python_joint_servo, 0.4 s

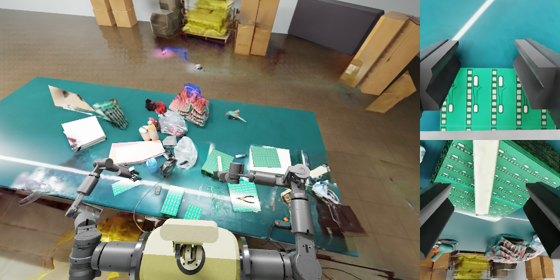R joints 3 82 -8 -87 57 71 -103, 545 -128 166, 60 12 -79, -19 98 0, 55. L joints -123 -51 117 -70 -67 72 52, 553 503 17, 26 -38 -89, -82 -57 0, 43. Camera -65 -49 1236, 64 1 -77, 5 -100 2
right.servo_j([0.059, 1.434, -0.137, -1.524, 0.990, 1.237, -1.802])
right.gripper.move(0.055)
left.servo_j([-2.144, -0.890, 2.050, -1.228, -1.171, 1.264, 0.900])
left.gripper.move(0.043)

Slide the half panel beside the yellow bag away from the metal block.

right.servo_j([0.049, 1.433, -0.143, -1.524, 0.987, 1.239, -1.793])
right.gripper.move(0.056)
left.servo_j([-2.081, -0.839, 2.013, -1.287, -1.172, 1.242, 0.840])
left.gripper.move(0.046)
